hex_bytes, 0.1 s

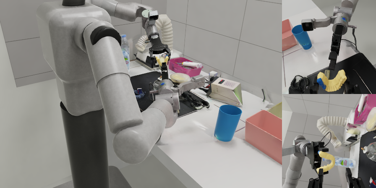R 104 444 1032, 5 -4 100, 17 98 3, 45. L 94 416 1105, 23 48 -85, -97 14 -19, 52. Camera 638, 0 48 88, 100 0 0

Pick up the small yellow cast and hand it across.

8008008008008008005768097FB8058138DE82FD5E
